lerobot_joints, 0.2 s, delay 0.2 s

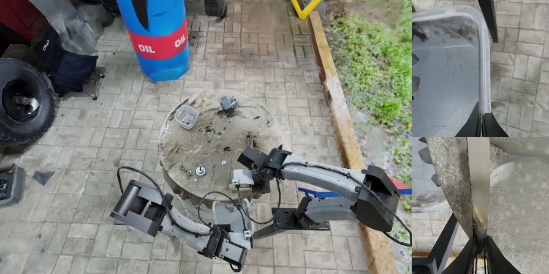R joints 56 76 45 -55 -3 -36, 113 -126 58, 1 9 -100, 100 4 1, 11. L joints -111 105 51 -19 -21 -21, -66 -37 -13, 23 -38 -89, -97 -11 -21, 2. Camera -136 48 891, 48 2 -88, 3 -100 -1
{"right_j1.pos": 56.3, "right_j2.pos": 76.1, "right_j3.pos": 45.3, "right_j4.pos": -55.0, "right_j5.pos": -2.5, "right_j6.pos": -35.7, "right_grip.pos": 11, "left_j1.pos": -110.6, "left_j2.pos": 104.9, "left_j3.pos": 50.6, "left_j4.pos": -18.6, "left_j5.pos": -20.7, "left_j6.pos": -21.2, "left_grip.pos": 2}

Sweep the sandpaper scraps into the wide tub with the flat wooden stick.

{"right_j1.pos": 45.6, "right_j2.pos": 87.5, "right_j3.pos": 54.5, "right_j4.pos": -53.7, "right_j5.pos": -4.6, "right_j6.pos": -47.0, "right_grip.pos": 0, "left_j1.pos": -110.6, "left_j2.pos": 104.9, "left_j3.pos": 50.6, "left_j4.pos": -18.6, "left_j5.pos": -20.7, "left_j6.pos": -21.2, "left_grip.pos": 0}
